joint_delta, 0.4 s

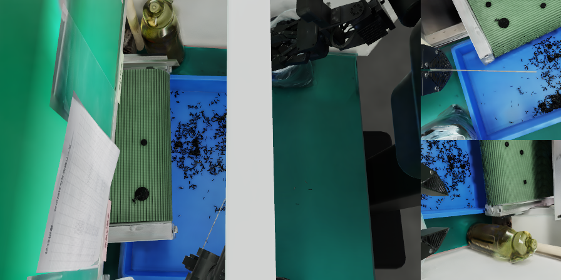R joints 62 -16 2 -147 -19 26 -20, 234 -238 261, 74 -6 -67, -9 -100 -1, 46. L joints -125 65 -146 -141 11 44 -38, 368 239 336, 25 -7 -97, -88 39 -26, 1. Camera 345 203 1122, 0 -25 -97, -100 -2 0

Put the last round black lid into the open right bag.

R240572643548660699614501 L500500500500500500500499
